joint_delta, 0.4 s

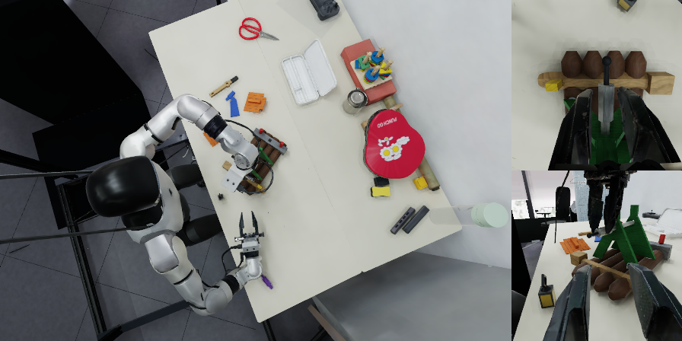R joints -18 -61 55 18 74 -50 67, 225 -124 99, 25 96 9, 97 -25 0, 29. L joints -105 38 -96 6 -29 3 -73, 255 1 109, -21 -15 -97, -56 83 0, 21. Camera 240 -160 1040, 7 17 -98, 93 -37 0

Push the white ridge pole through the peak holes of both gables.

R500500500500500500500501 L473482505388471610549479
